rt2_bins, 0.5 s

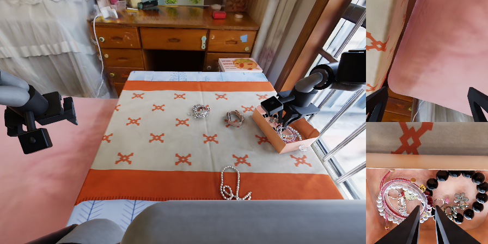R 433 -273 46, 0 0 -100, 97 25 0, 17. L 361 400 106, 23 10 -97, -43 90 -1, 89. Base. Camera 65 61 438, 69 -1 -73, -1 -100 0

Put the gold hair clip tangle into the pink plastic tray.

0 140 145 157 126 124 120 201 128 128 128 128 128 128 3 128 128 128
